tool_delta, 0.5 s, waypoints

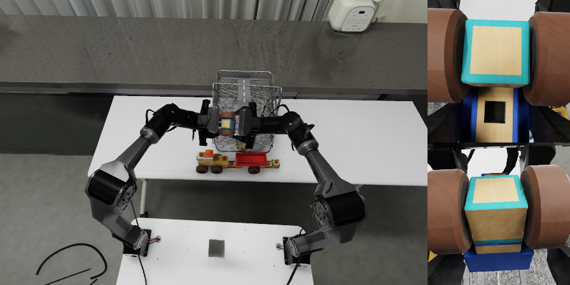R 65 665 479, -75 54 37, 9 -47 88, 73. L 19 671 485, 75 61 26, -7 47 -88, 52. Camera 938, -1 85 53, 100 1 0

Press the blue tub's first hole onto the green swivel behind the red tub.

R499499489500500498501 L500500501500500500486
